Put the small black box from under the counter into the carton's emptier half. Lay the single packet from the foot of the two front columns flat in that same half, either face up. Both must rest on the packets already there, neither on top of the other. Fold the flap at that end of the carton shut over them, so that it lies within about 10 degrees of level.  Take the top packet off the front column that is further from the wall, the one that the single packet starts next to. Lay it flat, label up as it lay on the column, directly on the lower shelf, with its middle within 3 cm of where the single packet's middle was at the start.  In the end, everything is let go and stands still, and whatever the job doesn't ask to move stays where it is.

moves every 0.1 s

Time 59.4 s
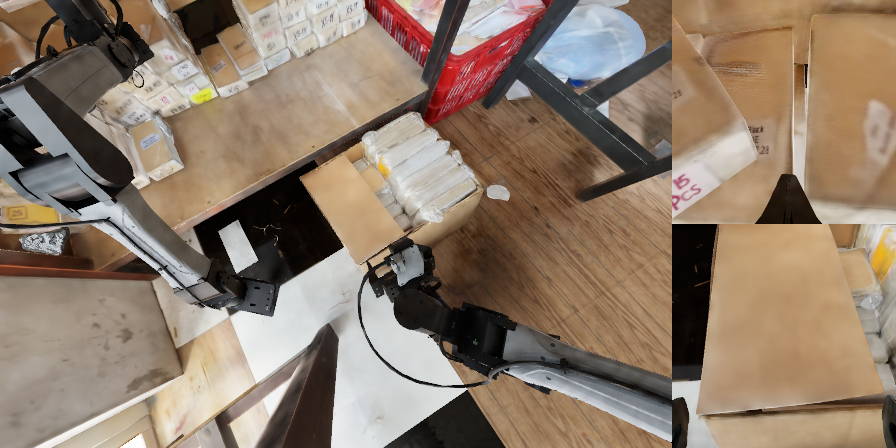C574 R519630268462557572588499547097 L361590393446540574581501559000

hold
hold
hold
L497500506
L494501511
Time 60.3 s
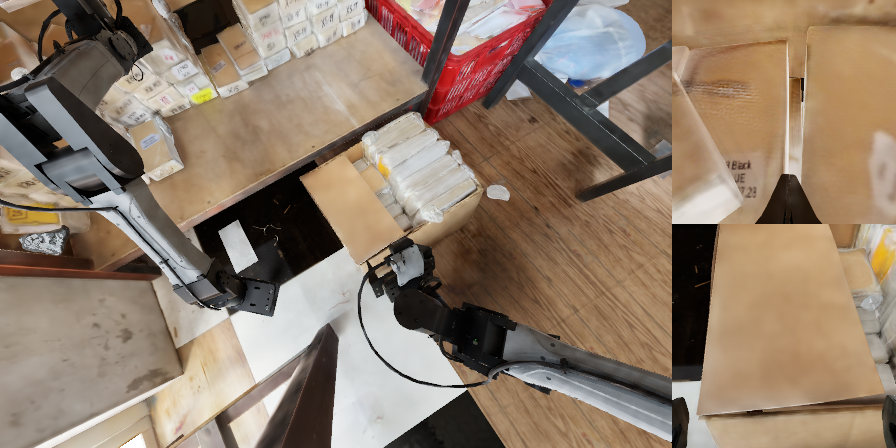C574 R518630268462557572588499547097 L357591400446539574581500559000

L489503505
L491502502
L490503496
L489503492
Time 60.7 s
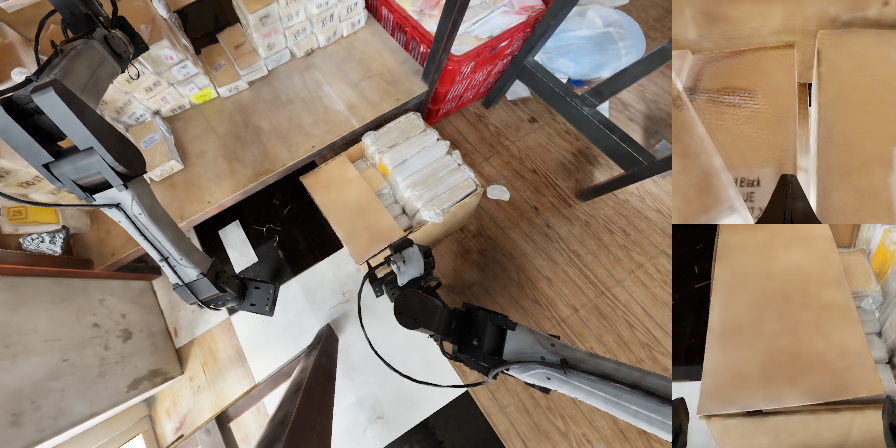C574 R518630268462557572588499547097 L354591400446540574581500559000

L487503487
L487504483
L486504479
L482499473
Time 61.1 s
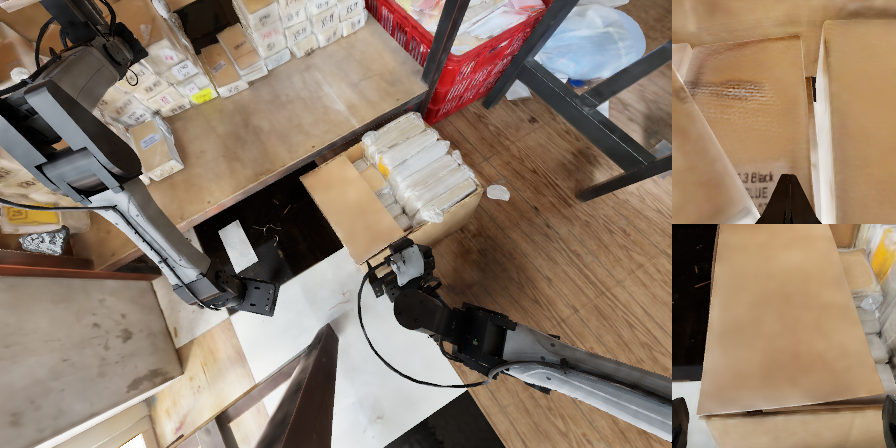C574 R518630268462557572588499547097 L353593399449540576583499556000

L478500468
L475500466499496501500
L474499465499496501500
L475498466499496501500
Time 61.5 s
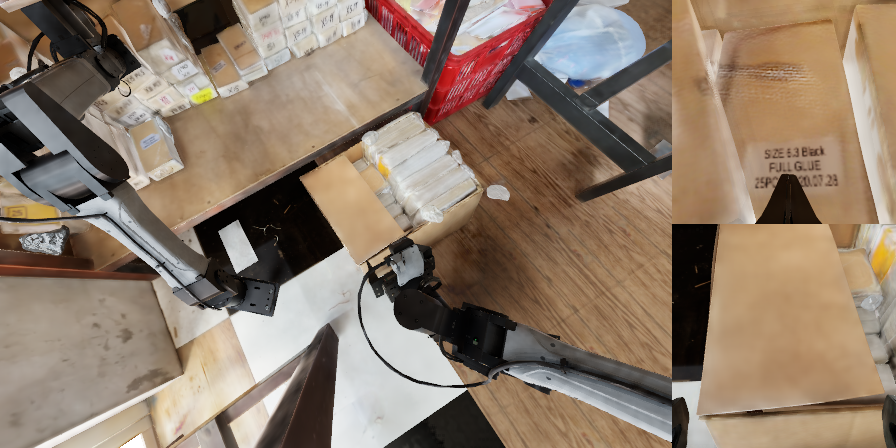C574 R518630268462557572588499547097 L348595392449541576583499556000

L479497469500496501500
L483495473500497501500
L489494478
L493493481
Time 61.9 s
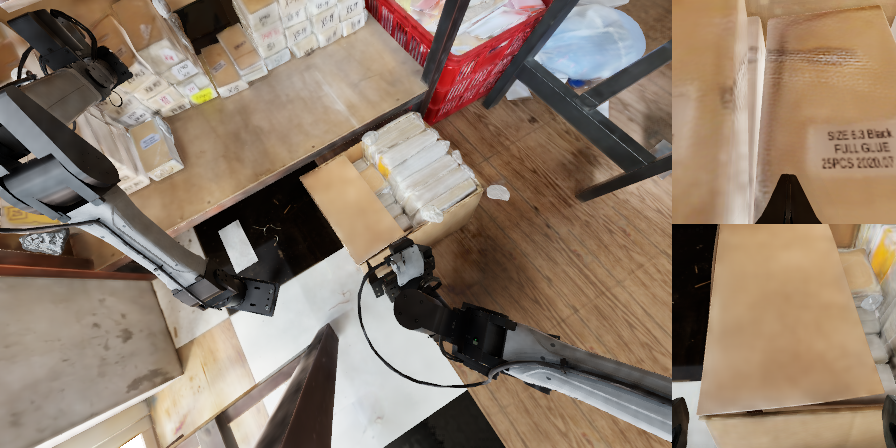C574 R518630268462557572588499547097 L343596386448542574582500558000

L495492483
L496491484
L497491487
L497490488
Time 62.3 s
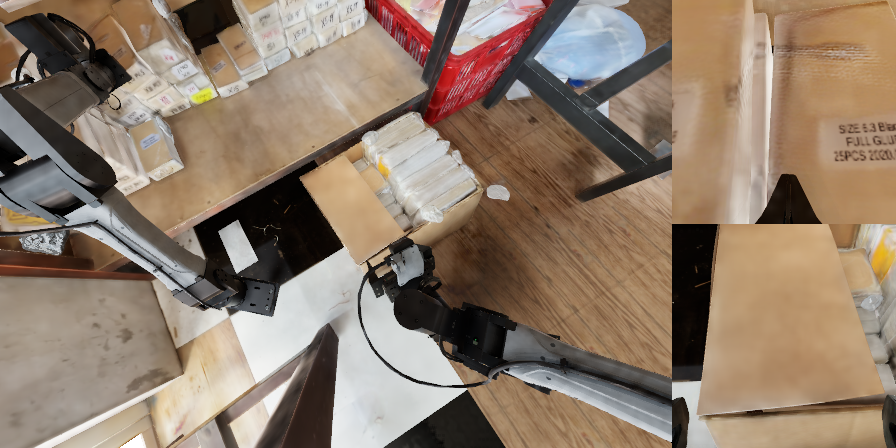C574 R518630268462557572588499547097 L342597385448542574582500557000

L503489488
L508488487
L517485480
L524481476
L528477468503498502521
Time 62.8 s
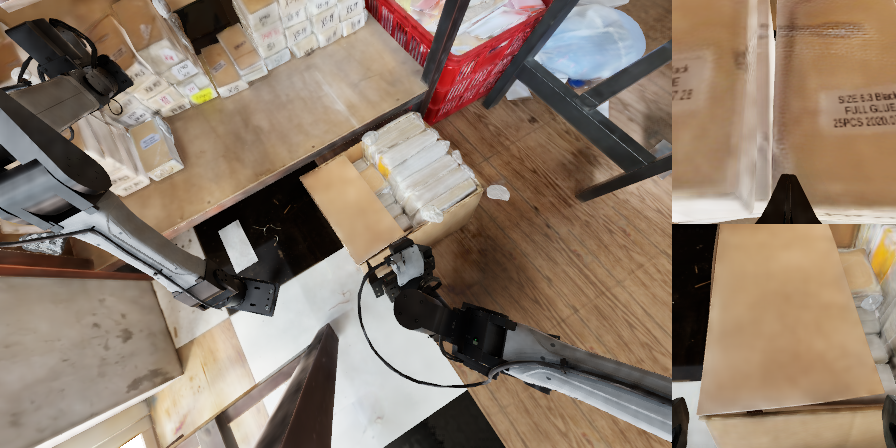C574 R518630268462557572588499547097 L345598380448544573582501557003

L529473465505497503521
L523471472506497504514
L516467475509495505540
L511467477510494506540
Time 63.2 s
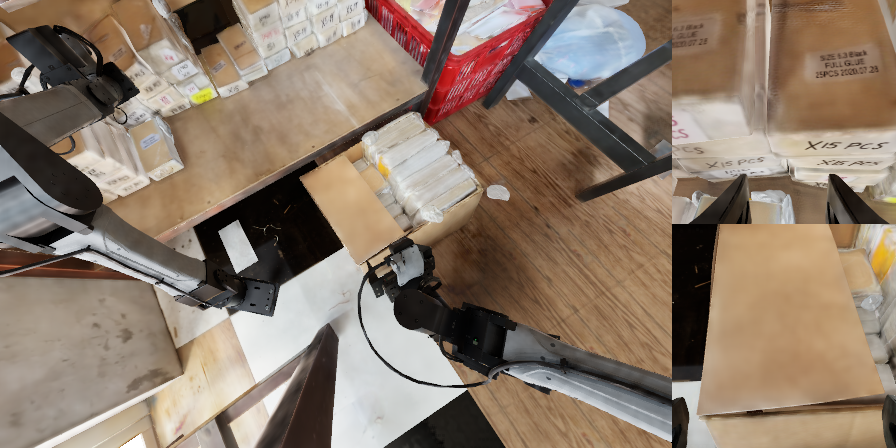C574 R518630268462557572588499547097 L352596371448545573582502558049

L511473475509494505529
L510473478510494505510
L507472484510495504505
L507473486509495504530
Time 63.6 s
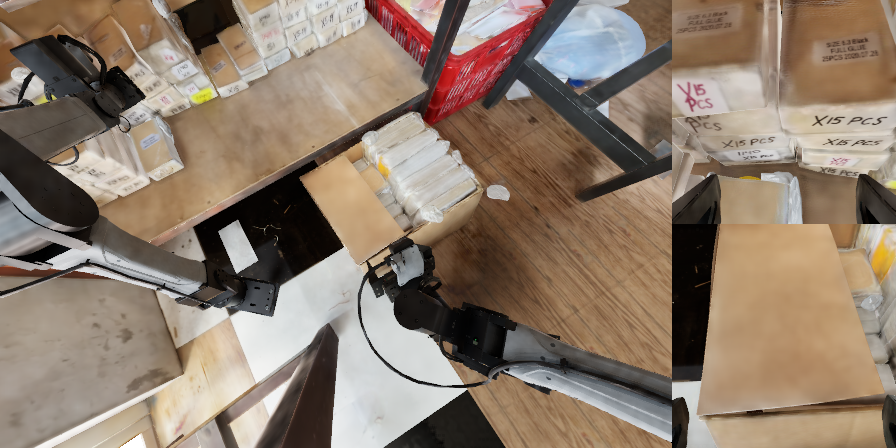C574 R518630268462557572588499547097 L355595366445542572580503560075

L507474487509495503530
L508476486509495503515
L508476486509496503500
L507476486509496503500
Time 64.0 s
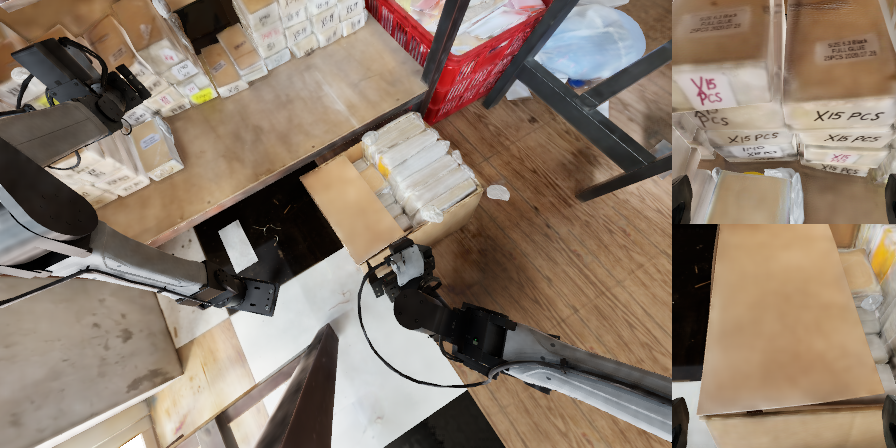C574 R518630268462557572588499547097 L356594363443541572579503561097

L506476486509496503500
L506477488508496503500
L505478490508496502500
L505479492508496502500
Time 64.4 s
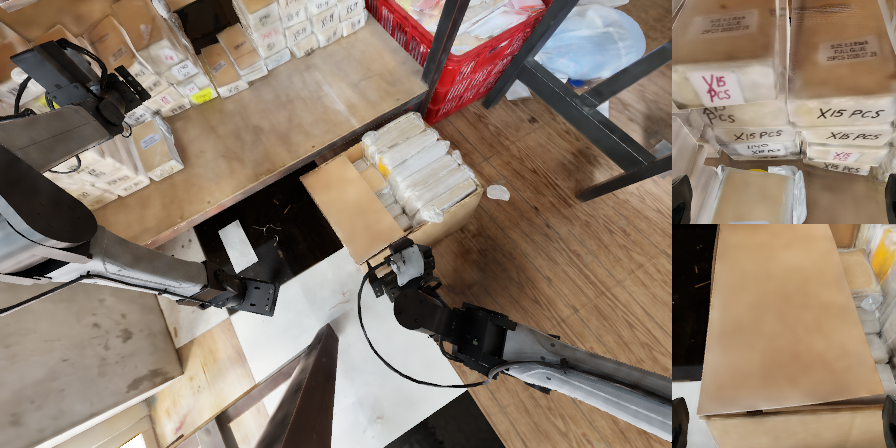C574 R518630268462557572588499547097 L356593362442539572579504562097

L504480493507497502500
L504480493507497502500
L504480493507497502500
L504480494507497502500
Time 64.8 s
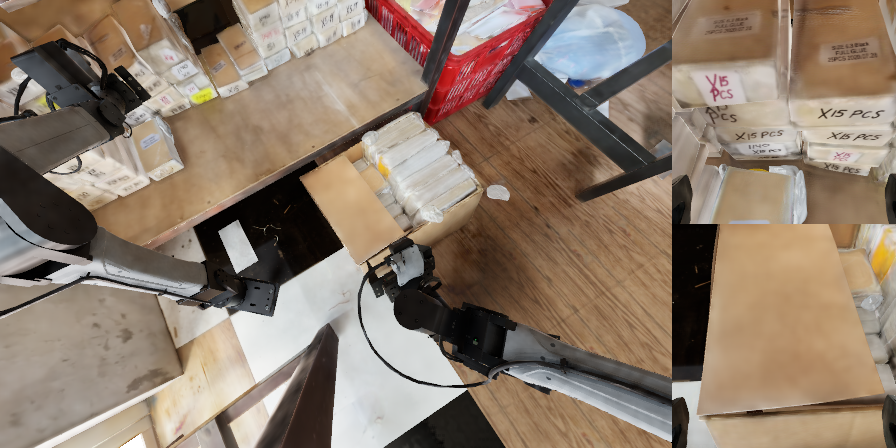C574 R518630268462557572588499547097 L357592361441538572578503562097

L504481495507498502500
L502487498505498501500
L500496499
L499502499
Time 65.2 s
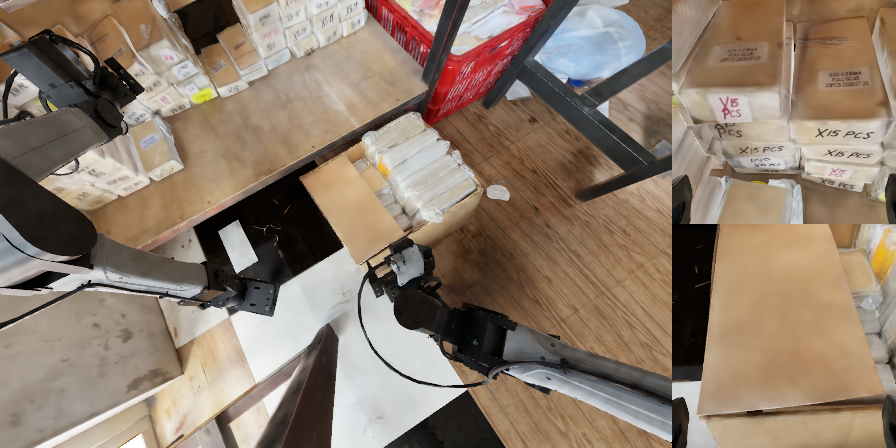C574 R518630268462557572588499547097 L357587360439533572577501564097

L500504500
L500504500
L500504500
L500504500
L500504500
L501504500
L500504500
L500504500
L500504500
L500504500
L500503500
L500503500
L500503500
L500503500
L500503500
L500503500
L500503500
L500503500
L500502500
L500502500
L500502500
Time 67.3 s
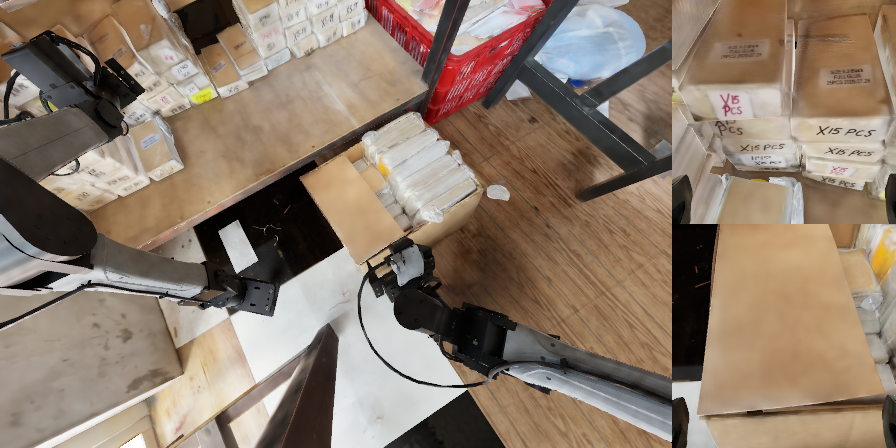C574 R518630268462557572588499547097 L357588360439533572577501564097

hold
hold
hold
hold
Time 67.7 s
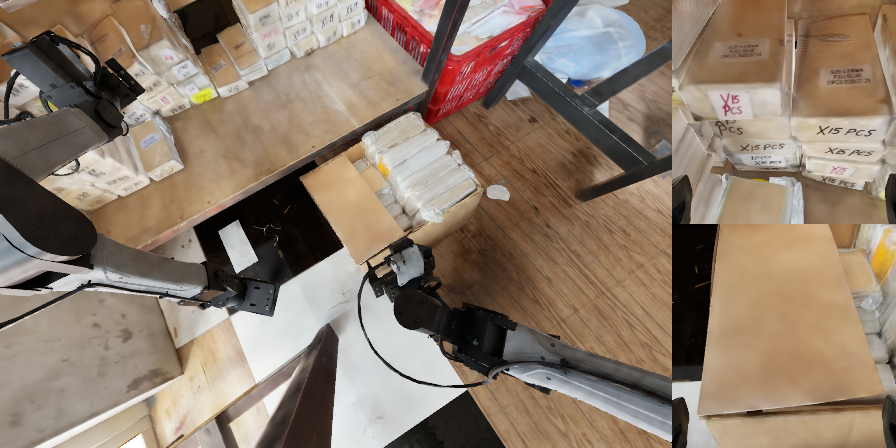C574 R518630268462557572588499547097 L357588360439533572577501564097

done
